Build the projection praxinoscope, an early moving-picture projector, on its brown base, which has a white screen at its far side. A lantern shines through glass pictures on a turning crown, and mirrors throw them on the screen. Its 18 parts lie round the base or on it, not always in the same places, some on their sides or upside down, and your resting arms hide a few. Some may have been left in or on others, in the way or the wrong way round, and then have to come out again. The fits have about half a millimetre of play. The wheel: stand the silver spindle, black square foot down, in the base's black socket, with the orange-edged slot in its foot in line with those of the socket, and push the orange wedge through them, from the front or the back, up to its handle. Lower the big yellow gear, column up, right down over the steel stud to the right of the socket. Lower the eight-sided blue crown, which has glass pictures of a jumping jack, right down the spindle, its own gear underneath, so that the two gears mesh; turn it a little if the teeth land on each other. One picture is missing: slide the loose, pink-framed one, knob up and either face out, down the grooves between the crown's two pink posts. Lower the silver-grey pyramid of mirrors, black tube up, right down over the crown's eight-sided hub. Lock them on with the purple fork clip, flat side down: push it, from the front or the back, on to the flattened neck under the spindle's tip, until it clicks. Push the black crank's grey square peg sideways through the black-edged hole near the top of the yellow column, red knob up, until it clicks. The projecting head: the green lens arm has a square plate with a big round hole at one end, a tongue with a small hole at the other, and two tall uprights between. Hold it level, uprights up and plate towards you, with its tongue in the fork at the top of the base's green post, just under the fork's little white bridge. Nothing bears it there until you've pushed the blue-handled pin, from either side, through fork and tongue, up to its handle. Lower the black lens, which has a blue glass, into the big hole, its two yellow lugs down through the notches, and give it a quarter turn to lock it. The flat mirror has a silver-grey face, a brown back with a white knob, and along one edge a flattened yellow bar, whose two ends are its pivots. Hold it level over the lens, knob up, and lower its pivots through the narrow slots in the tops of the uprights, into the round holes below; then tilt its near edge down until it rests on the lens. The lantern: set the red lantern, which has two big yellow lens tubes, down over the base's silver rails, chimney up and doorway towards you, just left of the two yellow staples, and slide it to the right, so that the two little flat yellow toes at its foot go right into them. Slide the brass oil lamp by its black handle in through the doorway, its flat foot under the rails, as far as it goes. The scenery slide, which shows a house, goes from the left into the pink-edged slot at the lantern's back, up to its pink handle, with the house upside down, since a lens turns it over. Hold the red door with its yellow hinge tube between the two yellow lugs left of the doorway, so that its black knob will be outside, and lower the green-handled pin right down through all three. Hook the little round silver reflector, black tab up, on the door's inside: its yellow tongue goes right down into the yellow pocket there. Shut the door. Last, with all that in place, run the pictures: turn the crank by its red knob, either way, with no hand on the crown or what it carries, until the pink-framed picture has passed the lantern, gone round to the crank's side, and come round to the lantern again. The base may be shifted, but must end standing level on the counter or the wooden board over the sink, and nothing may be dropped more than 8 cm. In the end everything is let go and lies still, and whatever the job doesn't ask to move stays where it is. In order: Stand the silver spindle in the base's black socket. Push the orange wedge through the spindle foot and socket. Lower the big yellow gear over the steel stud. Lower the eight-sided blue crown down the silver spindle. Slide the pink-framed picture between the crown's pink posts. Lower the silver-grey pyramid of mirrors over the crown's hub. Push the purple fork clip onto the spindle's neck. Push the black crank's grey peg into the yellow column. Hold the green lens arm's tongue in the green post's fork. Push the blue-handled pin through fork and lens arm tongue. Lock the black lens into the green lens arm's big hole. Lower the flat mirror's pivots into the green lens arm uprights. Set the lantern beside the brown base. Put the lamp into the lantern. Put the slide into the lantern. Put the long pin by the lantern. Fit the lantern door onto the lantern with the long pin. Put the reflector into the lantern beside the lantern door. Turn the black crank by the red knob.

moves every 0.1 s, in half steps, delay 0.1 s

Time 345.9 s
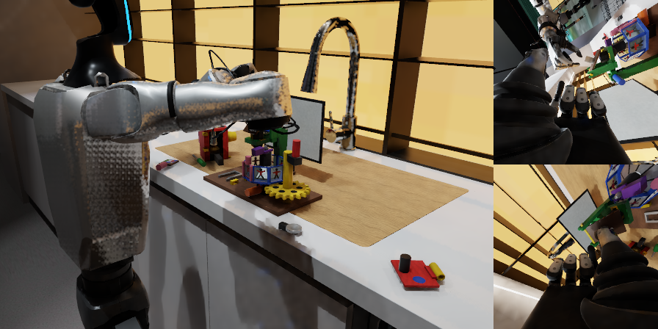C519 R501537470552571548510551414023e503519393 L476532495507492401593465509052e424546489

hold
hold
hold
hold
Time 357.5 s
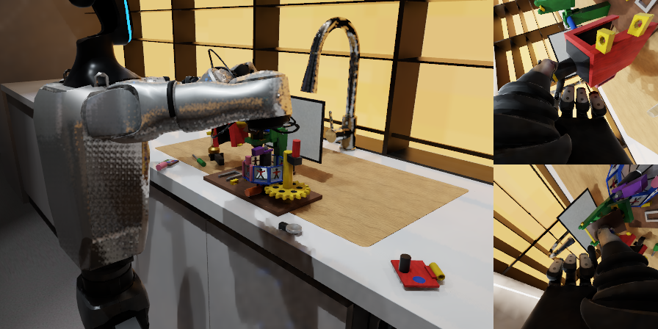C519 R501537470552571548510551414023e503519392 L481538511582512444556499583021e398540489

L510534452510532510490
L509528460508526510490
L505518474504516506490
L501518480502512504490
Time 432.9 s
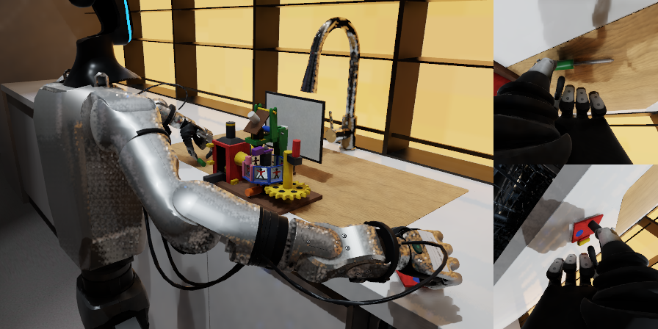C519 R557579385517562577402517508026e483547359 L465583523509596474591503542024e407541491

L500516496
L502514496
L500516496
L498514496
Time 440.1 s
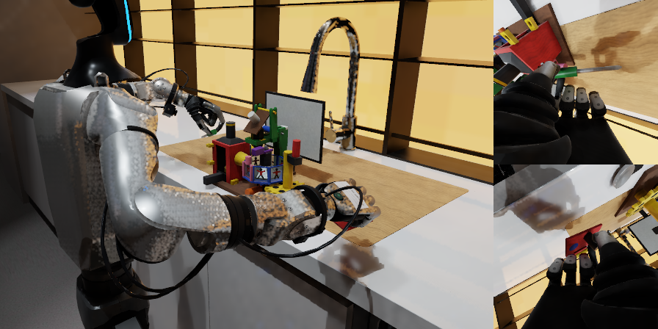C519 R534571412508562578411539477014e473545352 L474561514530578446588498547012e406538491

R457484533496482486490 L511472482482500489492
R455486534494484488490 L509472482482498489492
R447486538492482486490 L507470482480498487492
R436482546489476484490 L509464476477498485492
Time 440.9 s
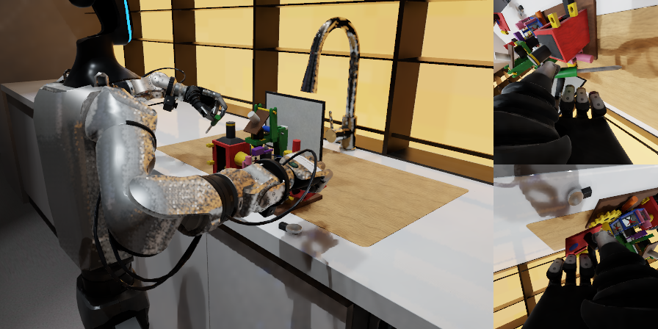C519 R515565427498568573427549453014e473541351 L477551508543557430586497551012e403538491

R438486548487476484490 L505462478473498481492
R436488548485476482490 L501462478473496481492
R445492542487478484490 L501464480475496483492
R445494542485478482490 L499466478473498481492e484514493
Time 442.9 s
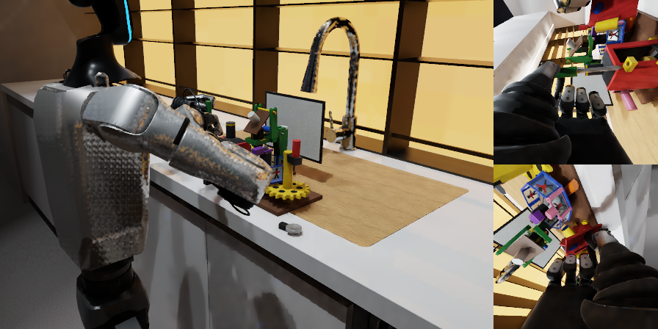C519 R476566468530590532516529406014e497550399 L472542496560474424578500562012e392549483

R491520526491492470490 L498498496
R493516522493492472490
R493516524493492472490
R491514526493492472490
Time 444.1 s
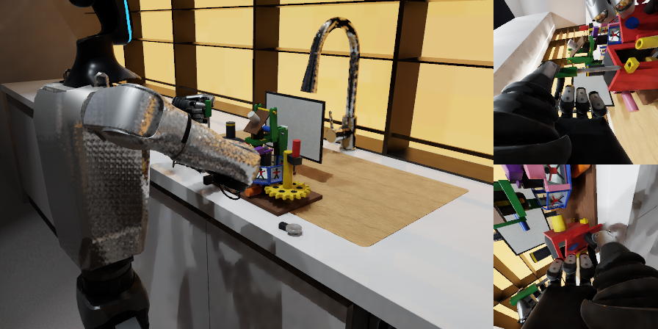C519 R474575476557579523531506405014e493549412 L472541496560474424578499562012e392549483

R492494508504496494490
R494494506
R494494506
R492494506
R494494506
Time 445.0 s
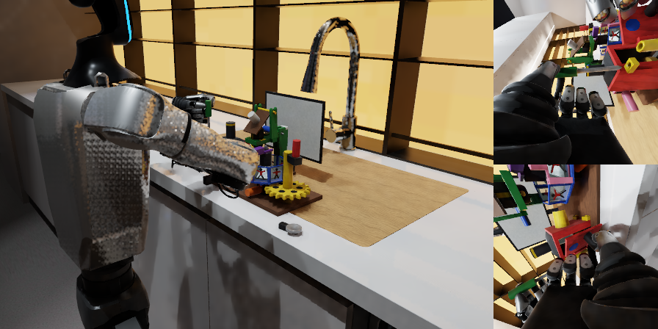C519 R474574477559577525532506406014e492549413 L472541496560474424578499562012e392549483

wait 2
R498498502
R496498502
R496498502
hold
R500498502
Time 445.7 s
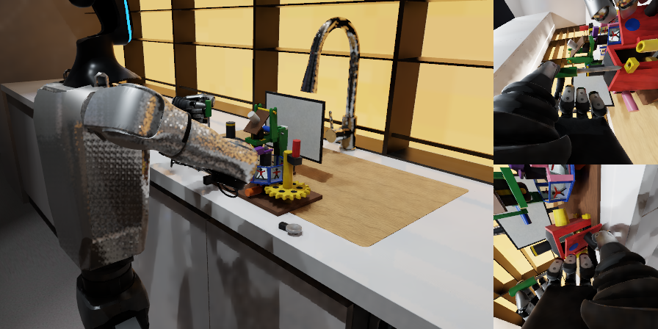C519 R473574477559577526533506406014e492549414 L472541496560474424578499562012e392549483

hold
R500500504
R502500504
R502500504
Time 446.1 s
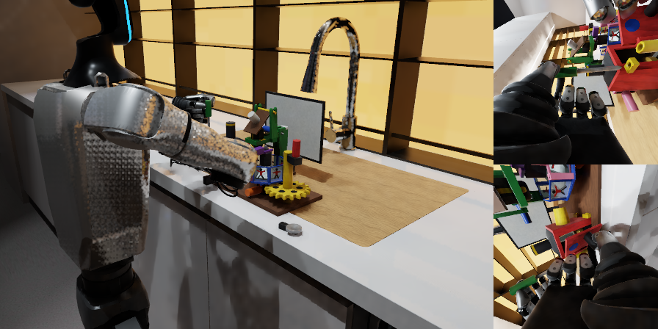C519 R473573478559577526533506406014e492549414 L472541496560474424578499562012e392549483

R502500504
R502502506
R502500508
R502500510
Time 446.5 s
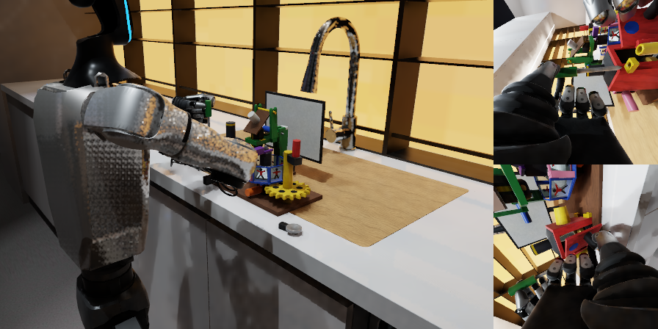C519 R474574479559576526533506406014e492549415 L472541496560474424578499562012e392549483

R502500512
R502502514
R503502516
R503500516
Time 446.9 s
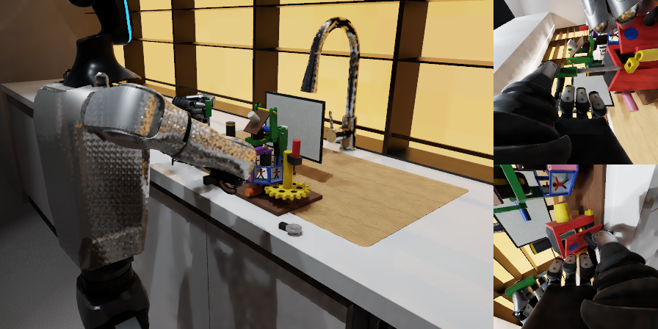C519 R474573480559576526533506406014e491549416 L472541496560474424578499562012e392549483

R504500512
R504500508
R502500504
hold
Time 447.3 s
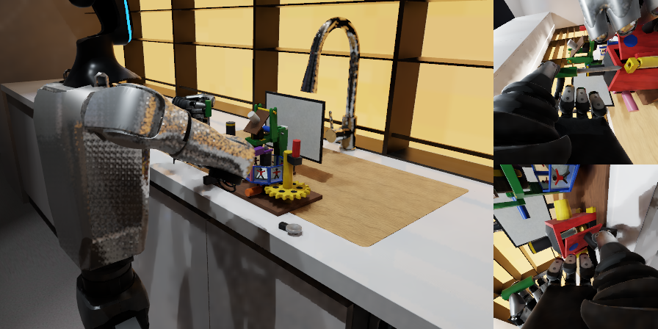C519 R474573482559576526533506406014e491548417 L472541496560474424578499562012e392549483

hold
hold
hold
R500502502
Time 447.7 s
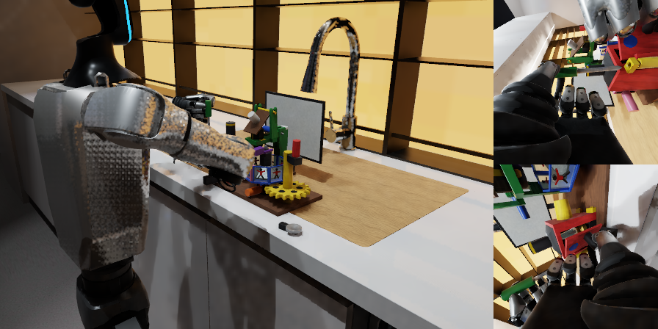C519 R474573482559577525533506406014e491548417 L472541496560474424578499562012e392549483

hold
hold
hold
hold
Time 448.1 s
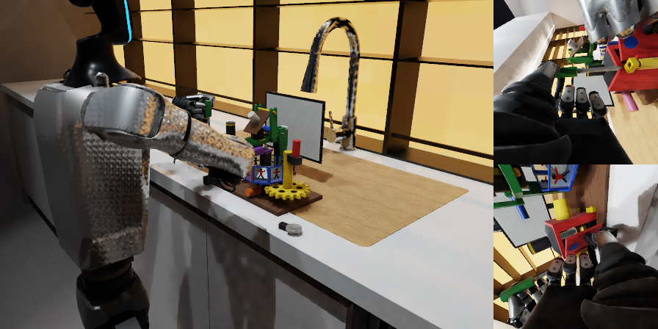C519 R474574483559577525532506406014e491548417 L472541496560474424578499562012e392550483

L502506498500498498492
L502512496500496498492
L502510496
L502506496
hold
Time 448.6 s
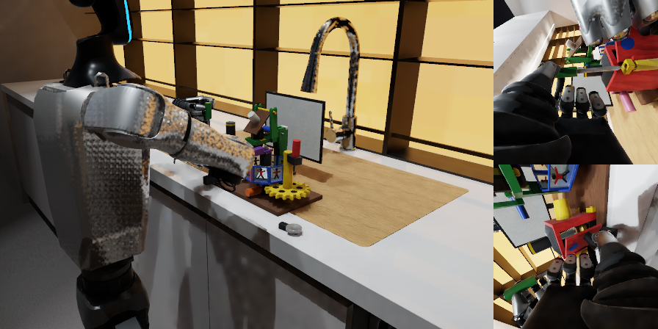C519 R474574483559577525532506406014e491548417 L472543495561474425578498563012e392550483

hold
hold
L500502498496500498492
hold
hold
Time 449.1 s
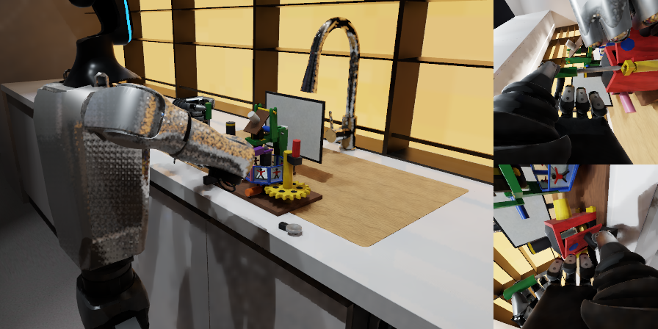C519 R474574483559577525532506406014e491548417 L472543495560473425578499563012e392551482

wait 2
L500500498
L500502500
L500504500
L500504500
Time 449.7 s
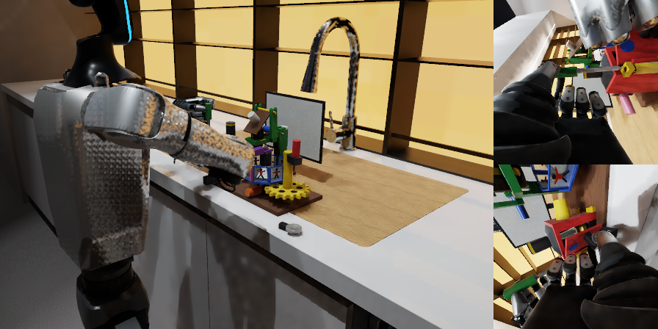C519 R474574483559577525532506406014e491548417 L472543495560472425578499563012e392551482

L500504500
L500506500
L500506500
L500506502
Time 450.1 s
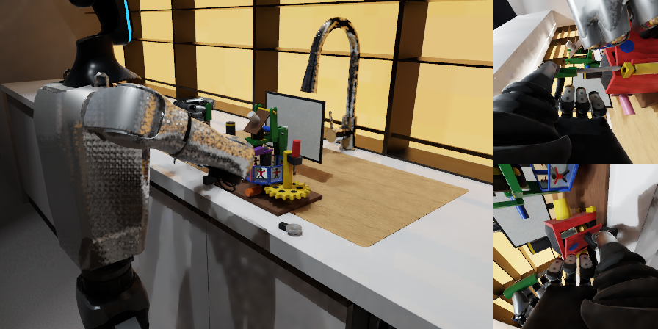C519 R474574483559577525532506406014e491548417 L472543495560472425578498563012e392551482

L500506502
L500508500
L500508500
L500508500
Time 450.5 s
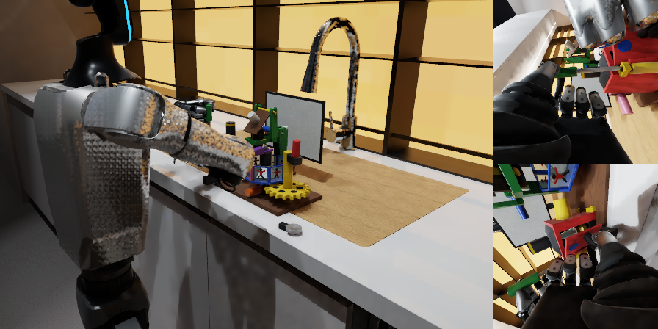C519 R474574483559577525532506406014e491548417 L472544495561472426577499564012e392552482

L500512500
L500516500
L500520500
L502524500
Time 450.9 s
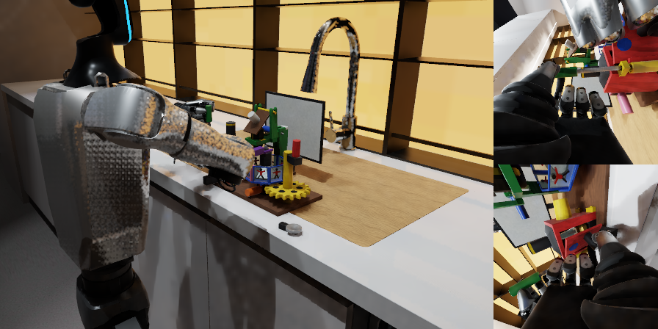C519 R474574483559577525532506406014e491548417 L472544495560471426577497564012e392553482

L502526498
L500500500500500500492
L500500500
hold
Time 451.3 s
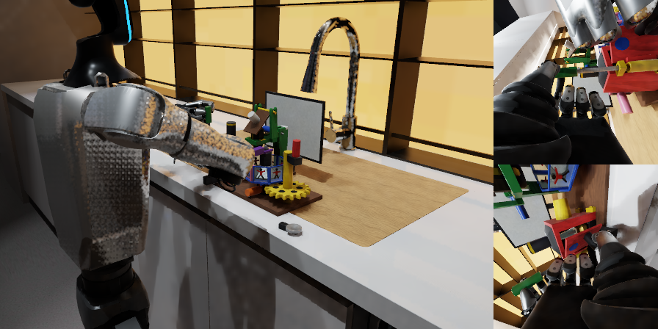C519 R474574483559577525532506406014e491548417 L472545495560471425577495563012e393553481

hold
hold
L500506500500500504492
L500508500500500508492
L500508500500500508492
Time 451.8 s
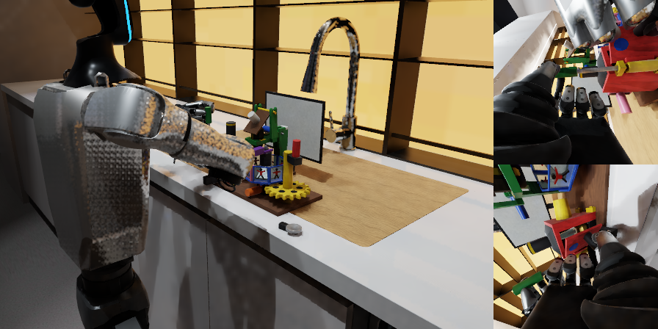C519 R474574483559577525532506406014e491548417 L472545495560472425577496563012e392553481

L500506500
L500506500
L500506500
L500506500
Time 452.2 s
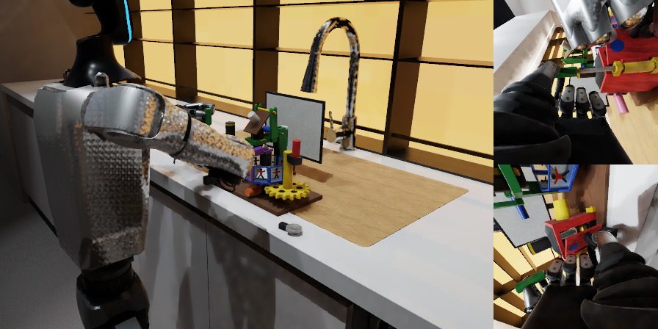C519 R474574483559577525532506406014e491548417 L472546495561473425577498563012e392553482

L500508500
L500508500
L500506500
L498506500
L498508502
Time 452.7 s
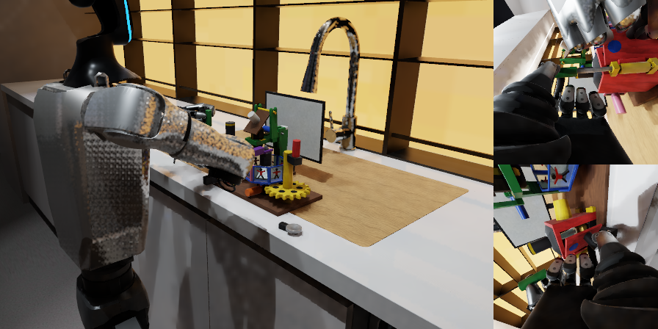C519 R474574483559577525532506406014e491548417 L472547495561473425577499564012e392553481

L500510500
L500514502
L500516500
L500516500
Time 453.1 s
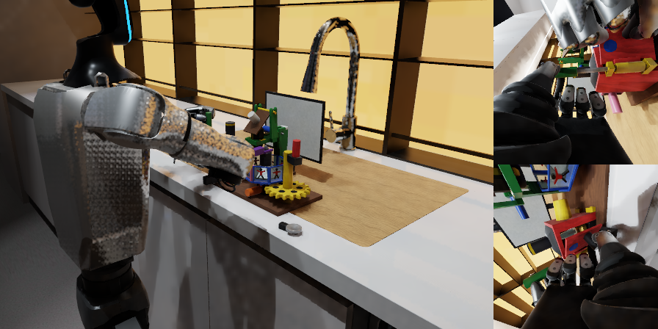C519 R474574483559577525532506406014e491548417 L472549495561473426577499564012e393554481

L500514500
L500516500
L500516500
L500516500
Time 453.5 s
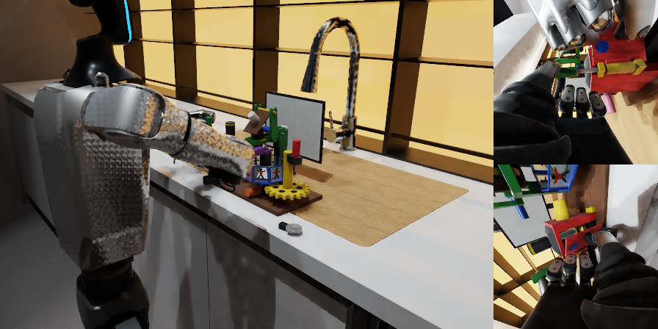C519 R474574483559577525532506406014e491548417 L472552495561473426577499564012e393556480

L500516500
L500516500
L500516498
L500516498
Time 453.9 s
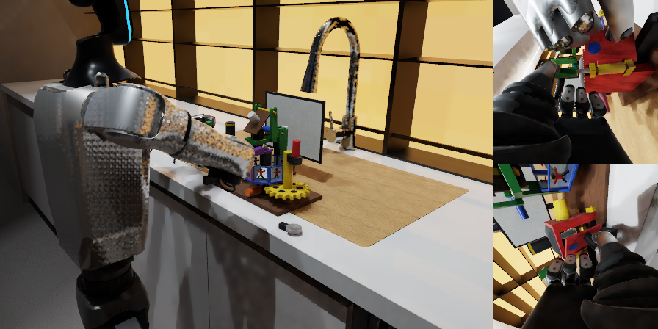C519 R474574483559577525532506406014e491548417 L472554495561473426577499564012e394557480

L500516498
L500518500
L500518500
L500518500
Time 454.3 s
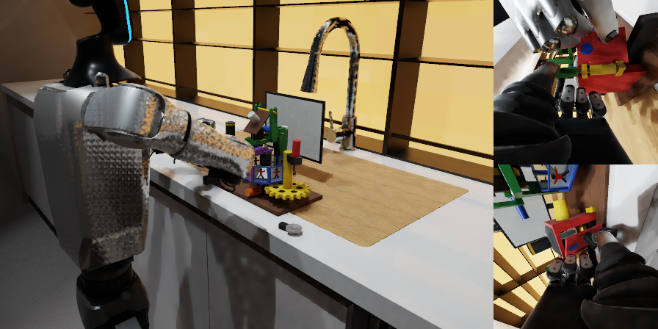C519 R474574483559577525532506406014e491548417 L472557495561473426577499564012e395559479

L500512498
L500508498
L500508498
L500506500
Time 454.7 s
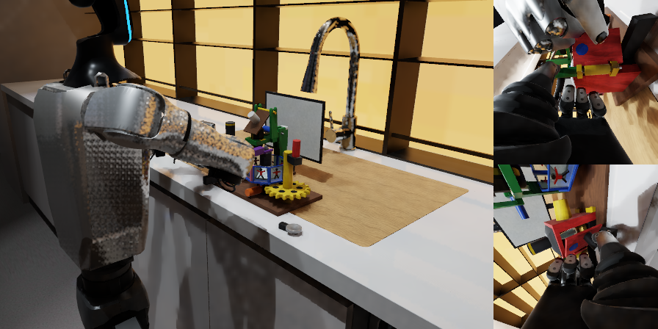C519 R474574483559577525532506406014e491548417 L472558495561473425577497564012e396560478

L502506500
L502506500
L502506500
L500506500
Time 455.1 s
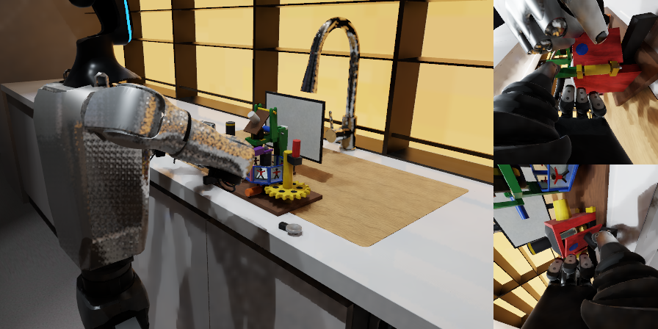C519 R474574483559577525532506406014e491548417 L472558495560473425577497563012e396560478

L500506498
L500506500
L500506500
L500504500500500502518
L500502500500500500518
L498504504498500500510
L492492508
L486492514
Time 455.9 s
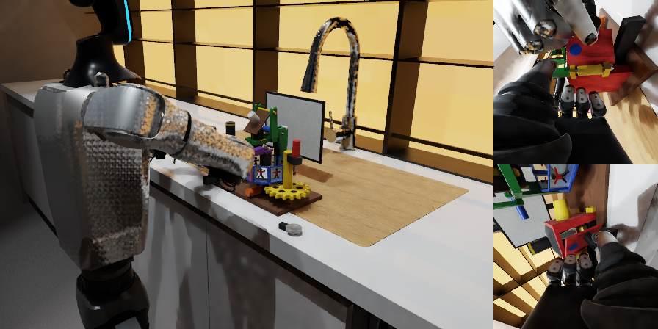C519 R474574483559577525532506406014e491548417 L472561495561474425577500564022e396560478

L483490519502500492500
L487490518502498494500
L488490514502498494500
L488488512502500492500
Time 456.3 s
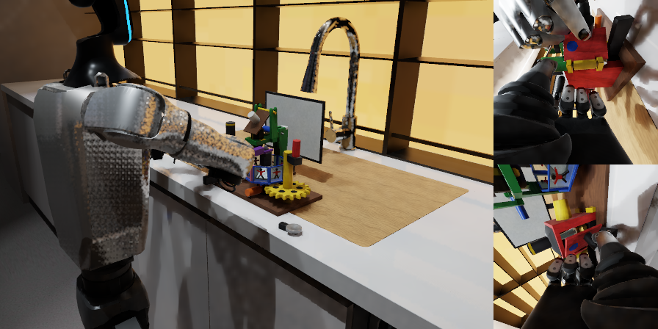C519 R474574483559577525532506406014e491548417 L470562498562474426577501564022e396560478

L487488516502500492500
L489488516502500492500
L489488516502500494500
L490488512502498494500
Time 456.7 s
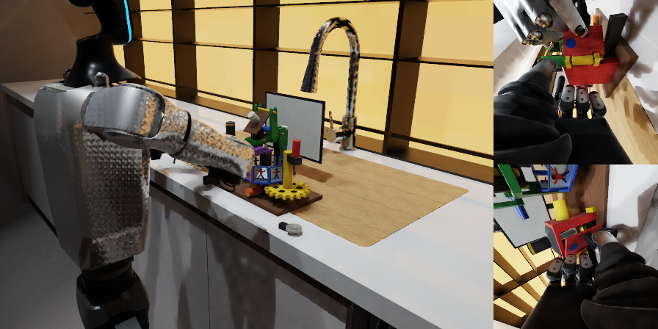C519 R474574483559577525532506406014e491548417 L468563500561474425577500563022e397560478

L494486506502498494500
L496484504502500492500
L498486502502500492500
L498486502502500494500
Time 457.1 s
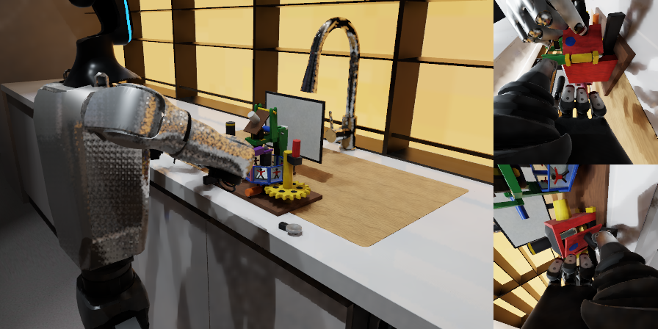C519 R474574483559577525532506406014e491548417 L468563501561474425577500564022e397560478

L498484502502500494500
L498488500
L498492500
L500496500
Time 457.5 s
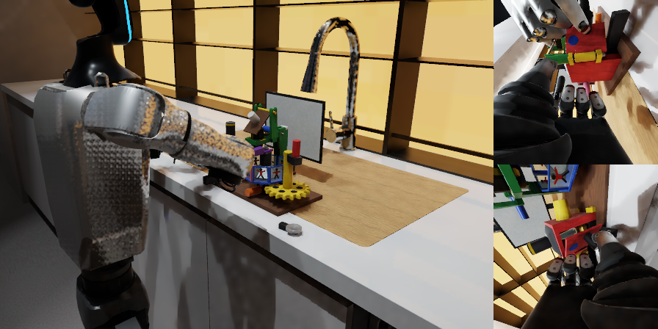C519 R474574483559577525532506406014e491548417 L467561501561473425577498564022e397560479

hold
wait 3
R500500500500500502514
R500500500500500502514
R500494500500500502509
